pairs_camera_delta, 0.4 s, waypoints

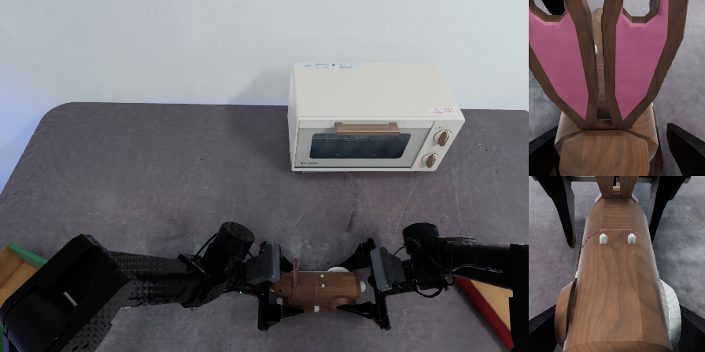R 149 223 730, -87 29 40, 2 -79 62, 74. L 64 230 731, 86 33 38, -2 78 -63, 77. Camera 739, 1 -62 -79

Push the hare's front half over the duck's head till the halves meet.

R: position x=-3 y=+1 z=-1 rotation rx=+0.0 ry=+0.0 rz=-0.7 grip=-40 | L: position x=-17 y=-21 z=-19 rotation rx=+1.0 ry=+0.3 rz=-0.9 grip=+1
